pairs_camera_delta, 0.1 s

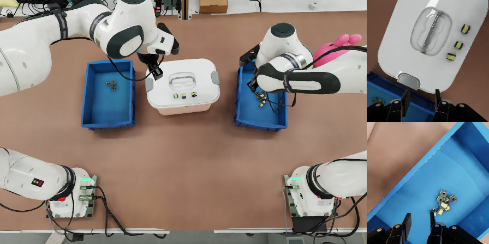R 333 -160 996, 9 35 93, 79 -60 15, 33. L -115 -191 863, 2 34 94, 51 80 -31, 43. Camera 1040, -1 -35 -94

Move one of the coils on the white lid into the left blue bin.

R: position x=+52 y=+1 z=+23 rotation rx=+1.0 ry=+1.1 rz=+13.0 grip=-1 | L: position x=+57 y=+39 z=+32 rotation rx=-0.3 ry=+3.5 rz=+12.2 grip=+1
